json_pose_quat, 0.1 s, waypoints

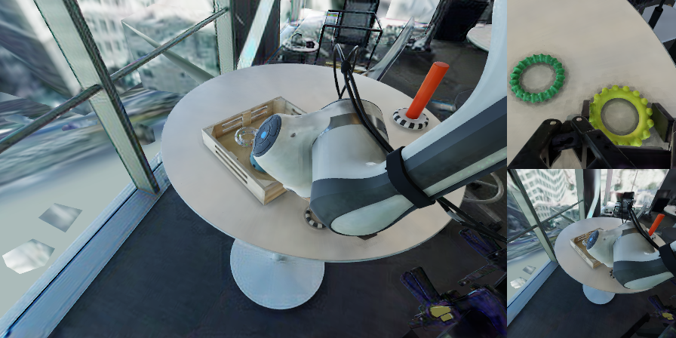R 426 154 11, -28 -65 -71, -92 40 0, 66. Camera 290 524 479, 60 -34 -73, -48 -88 1
{"arm": {"position": [0.426, 0.154, 0.011], "rotation": [0.319, 0.508, -0.772, 0.208], "gripper": 0.066}}

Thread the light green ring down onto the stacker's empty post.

{"arm": {"position": [0.439, 0.127, 0.057], "rotation": [0.324, 0.497, -0.778, 0.208], "gripper": 0.046}}
